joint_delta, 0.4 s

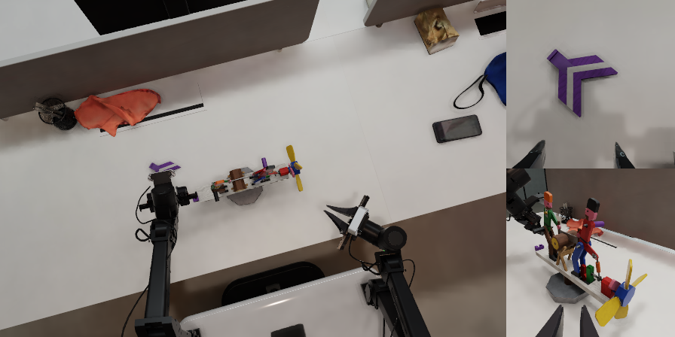R joints -9 54 16 34 -54 -4, 286 -202 206, 69 72 -6, 72 -69 0, 14. L joints -10 105 82 -31 -8 -4, 473 248 111, 55 4 -83, -4 -100 -7, 48. Camera 277 27 1353, 16 -4 -99, -26 -97 0

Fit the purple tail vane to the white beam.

R501508496516502506501 L545590526554539520501
